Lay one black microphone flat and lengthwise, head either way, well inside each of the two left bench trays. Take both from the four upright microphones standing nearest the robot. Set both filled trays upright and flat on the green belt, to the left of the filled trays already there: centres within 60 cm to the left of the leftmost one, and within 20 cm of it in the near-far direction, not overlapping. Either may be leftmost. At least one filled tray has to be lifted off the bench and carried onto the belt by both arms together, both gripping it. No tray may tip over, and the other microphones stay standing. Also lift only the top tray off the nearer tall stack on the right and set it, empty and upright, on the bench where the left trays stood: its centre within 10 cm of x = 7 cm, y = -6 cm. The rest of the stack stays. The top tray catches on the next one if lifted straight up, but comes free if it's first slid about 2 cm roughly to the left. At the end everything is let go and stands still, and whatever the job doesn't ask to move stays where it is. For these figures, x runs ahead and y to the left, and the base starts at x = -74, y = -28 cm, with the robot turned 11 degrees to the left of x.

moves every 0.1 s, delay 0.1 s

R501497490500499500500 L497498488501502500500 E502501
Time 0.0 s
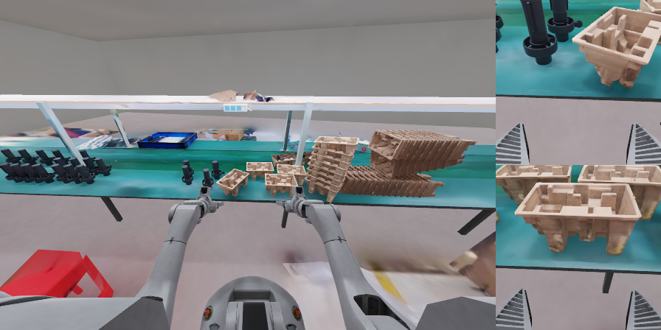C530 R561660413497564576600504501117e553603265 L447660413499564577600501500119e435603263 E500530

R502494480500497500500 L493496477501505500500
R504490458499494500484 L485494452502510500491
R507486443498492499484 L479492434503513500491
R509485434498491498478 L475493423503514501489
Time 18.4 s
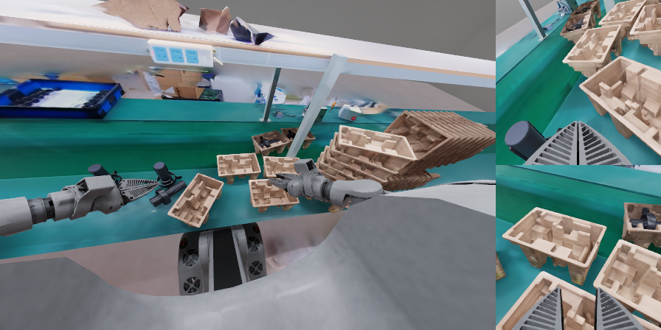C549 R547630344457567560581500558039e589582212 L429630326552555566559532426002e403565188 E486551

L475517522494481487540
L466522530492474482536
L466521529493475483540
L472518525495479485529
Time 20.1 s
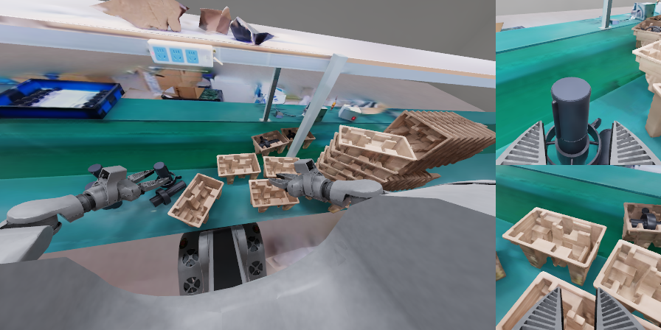C549 R547630344457567560581500558039e589582212 L418649351538550578590500457077e408581203 E486551

L503508519
L501504513
L499502507500499501460
L498501503500499501460
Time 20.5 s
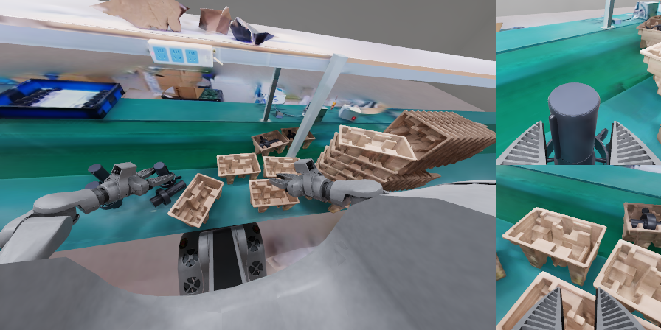C549 R547630344457567560581500558039e589582212 L420651356537549579590501457059e408583209 E486551

L498501500499500500460
L499501500499500500460
L499501500500500501460
L499501499500500501460
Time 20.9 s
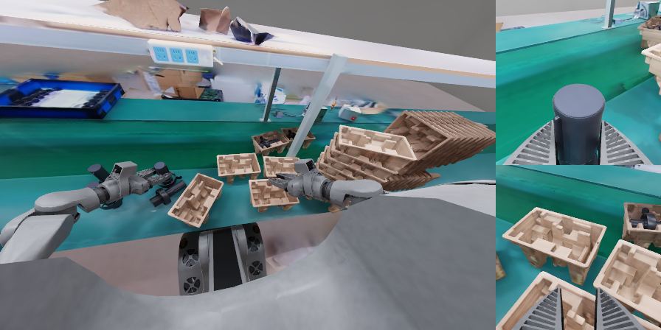C549 R547630344457567560581500558039e589582212 L420651357537550579590500457051e408583209 E486551

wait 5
L499489500
L500477500500501501490
L511454504503509509490
L523439505505517516490
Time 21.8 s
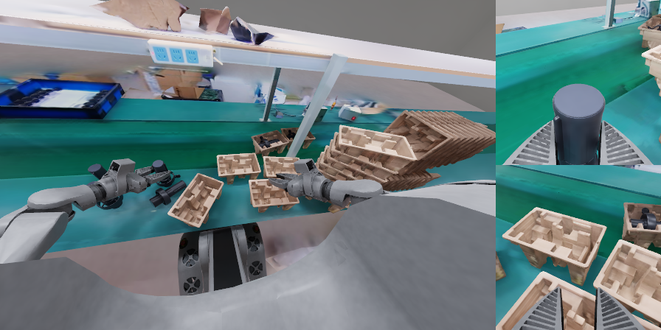C549 R547630344457567560581500558039e589582212 L421643357537551577588506454051e405580209 E486551

L528438507508523522490
L530445508509526525490
L534458509510528525490
L533468510511528524490
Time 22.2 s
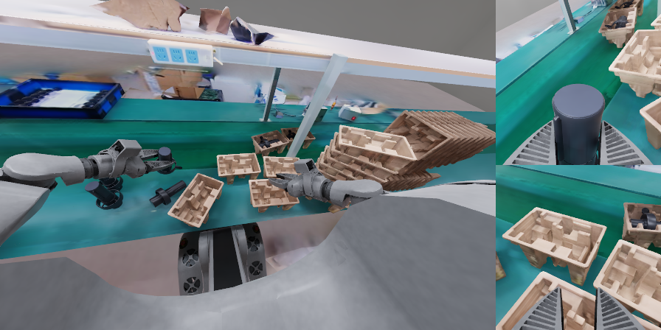C549 R547630344457567560581500558039e589582212 L433623359545557569561537430051e395571214 E486551

L532480510511528524490
L531486511512528523490
L531492511513529522490
L530493512514529522490
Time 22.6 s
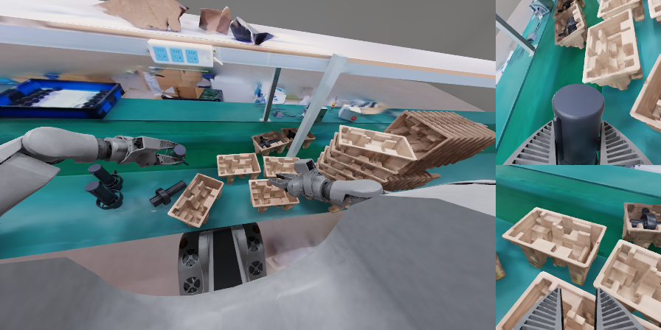C549 R547630344457567560581500558039e589582212 L447621361551563558515560422051e387563227 E486551

L529493512514529521490
L529492513514529520490
L529492514515530519490
L531491515515530518490
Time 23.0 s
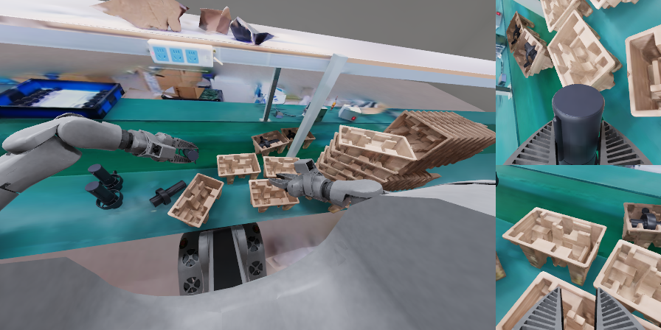C549 R547630344457567560581500558039e589582212 L459623363554569548465570438051e386560242 E486551

L532490515515530517490
L532489515516531516490
L532491514516532515490
L534491514515532514490
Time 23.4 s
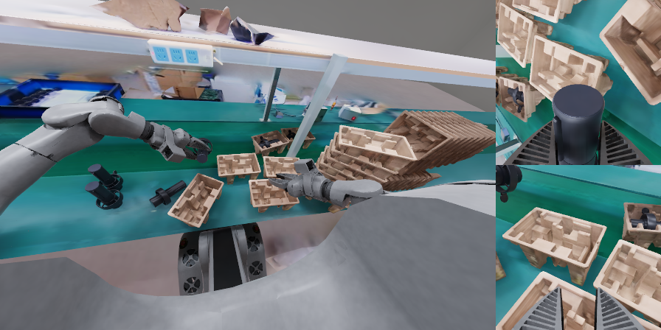C549 R547630344457567560581500558039e589582212 L471625366555575538428565475051e389559260 E486551

L535492513515532513490
L535492513516532512490
L534495510515532512490e518478544
L534497507514533511490e517472543
